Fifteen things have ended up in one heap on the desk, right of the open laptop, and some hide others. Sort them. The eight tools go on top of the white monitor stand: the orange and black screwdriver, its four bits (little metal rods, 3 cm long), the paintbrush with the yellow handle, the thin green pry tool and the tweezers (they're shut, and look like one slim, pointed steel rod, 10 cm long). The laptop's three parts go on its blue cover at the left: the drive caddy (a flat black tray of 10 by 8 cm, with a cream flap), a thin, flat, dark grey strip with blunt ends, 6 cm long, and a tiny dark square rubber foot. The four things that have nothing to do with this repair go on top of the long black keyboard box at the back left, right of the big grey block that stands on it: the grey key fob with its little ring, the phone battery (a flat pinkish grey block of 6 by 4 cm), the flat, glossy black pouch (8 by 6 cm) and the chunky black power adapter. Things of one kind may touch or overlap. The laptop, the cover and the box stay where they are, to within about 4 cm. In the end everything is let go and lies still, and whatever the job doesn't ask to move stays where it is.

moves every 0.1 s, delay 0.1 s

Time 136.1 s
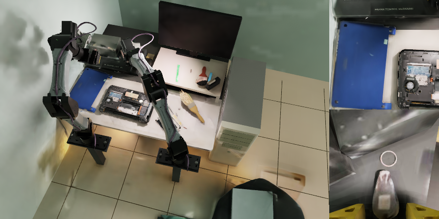C560 R461809510500582557600501498031 L413748463511588546598499478094

R504501498
R504493497
R508484487498500498500
R512475478498499498500
R518470467497498496500
R520464462497496496500
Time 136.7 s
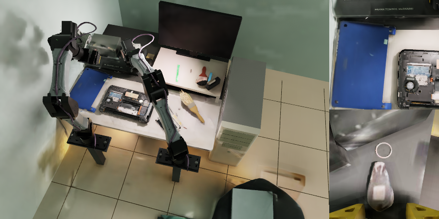C560 R463809507501584555600500498031 L413748463511588546598499478094

R519461464499493497493
R519462464499491497493
R520468464498490497500
R518473464497488497500
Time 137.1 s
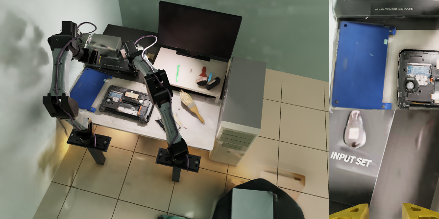C560 R469802494503586550600495504025 L413748463511588546598499478094

R521478463496488496500
R523480463495488496500
R525482462495488496500
R525483461495487497500
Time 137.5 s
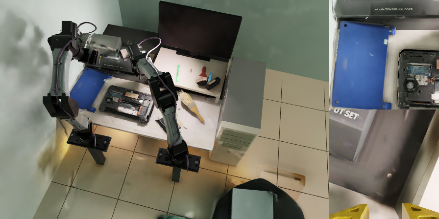C560 R475799483502589546599491514025 L413748463511588546598499478094

R526485460495487497500
R525486460494486497500
R525489461494486497500
R525491461494485497500
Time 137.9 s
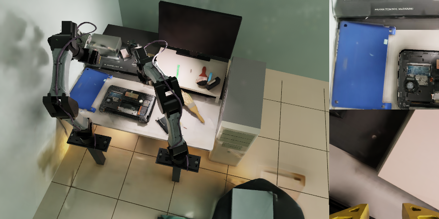C560 R483797471501591540596488525025 L413748463511588546598499478094

R526494460493485497500
R527495459493485497500
R526496460493485498500
R526497459493484498500
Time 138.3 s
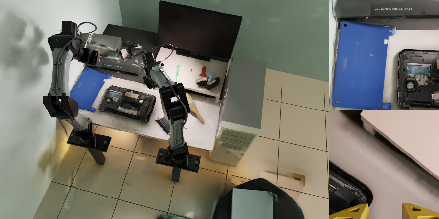C560 R491797460501594534592486537025 L413748463511588546598499478094

R526498459492484498500
R525499458492484498500
R525499458492483499500
R525500457492483499500
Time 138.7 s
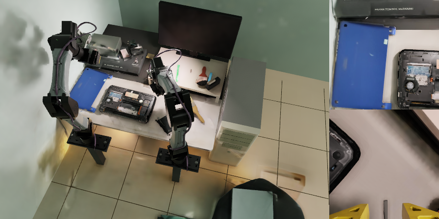C560 R499797451500596529587486547025 L413748463511588546598499478094

R525500457492483500500
R523501456492483500500
R523501456491482500500
R522502455491482500500
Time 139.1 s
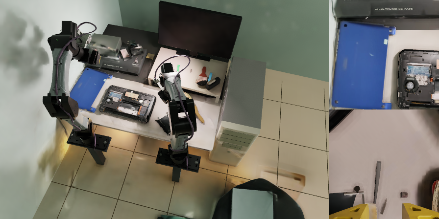C560 R510798439499598521579487559025 L413748463511588546598499478094

R522502455491482501500
R521503454491482501500
R521503454491482502500
R520504454491481502500
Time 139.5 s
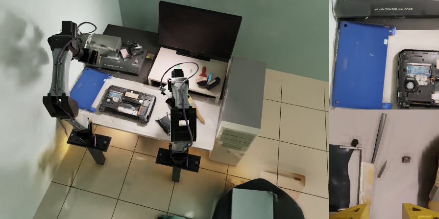C560 R518799429499599515572490568025 L413748463511588546598499478094

R519508454491481503500
R515511457491482503500
R507509466493485504500
R502512474494487504500
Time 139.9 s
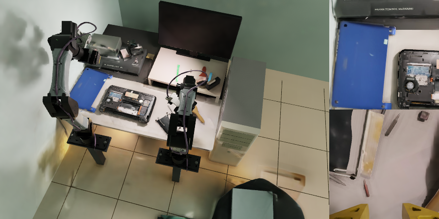C560 R527802418499600508562495578025 L413748463511588546598499478094

R500513479496489504500
R500514481497491504500
R499512485498493504500
R498508490500494504500
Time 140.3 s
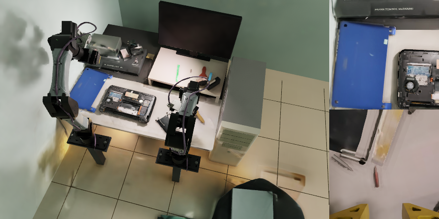C560 R530807412498600503556499583025 L413748463511588546598499478094

R496506493500496504500
R495507494500497504500
R495507494500498504500
R494509493499498504500
